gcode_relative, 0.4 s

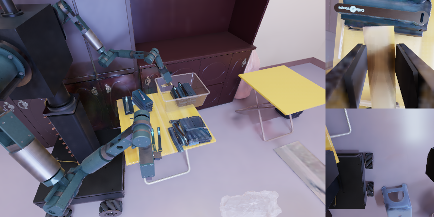R 426 -414 295, 0 -1 -100, 2 -100 1, 80. L 622 274 195, 33 13 -93, 27 -96 -4, 24. Camera 439 -738 920, 10 71 -69, 99 -14 0

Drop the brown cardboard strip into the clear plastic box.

T2 G91 G1 X26.6 Y-15.3 Z-85.1 A-1.5 B-0.9 C-3.6 S0.0
